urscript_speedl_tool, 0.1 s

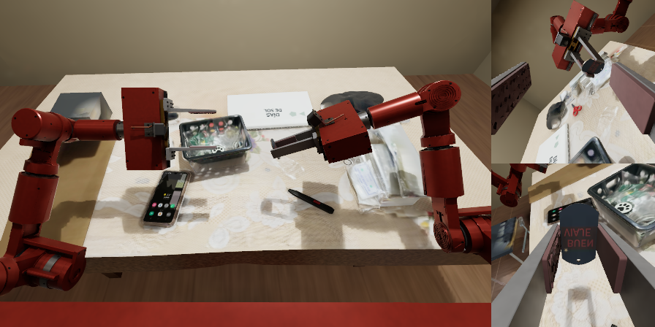R 71 374 359, -89 46 2, 17 28 94, 28. L -74 324 365, 100 0 -1, 0 74 -67, 66. Base. Head 0 50. Camera 550, 0 76 65, 100 0 0

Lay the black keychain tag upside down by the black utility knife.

speedl(in_tool([-0.112, 0.035, 0.050, -0.35, -0.72, -0.04]), a=5) # right
rq_move(194) # right
speedl(in_tool([0.000, -0.003, -0.070, 0.00, 0.00, 0.00]), a=5) # left
rq_move(76) # left
set_base([0.000, 0.000, 0.00])
set_head([0.00, 0.00])
